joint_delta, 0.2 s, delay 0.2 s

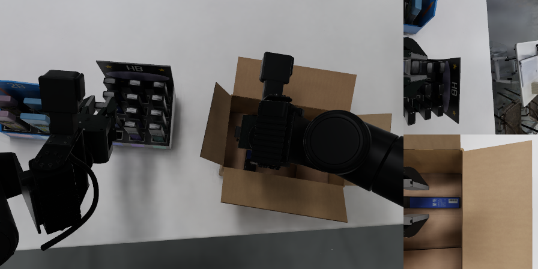R joints -75 -26 100 -77 -146 18 -61, 497 -81 74, 19 -3 -98, -16 -99 0, 35. L joints -56 57 -74 -112 99 21 55, 526 193 175, 71 -5 -71, -7 -100 0, 23. Camera 326 28 803, 24 -1 -97, 0 -100 0

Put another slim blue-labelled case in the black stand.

R509513507526508504517499 L501489497519489498489488
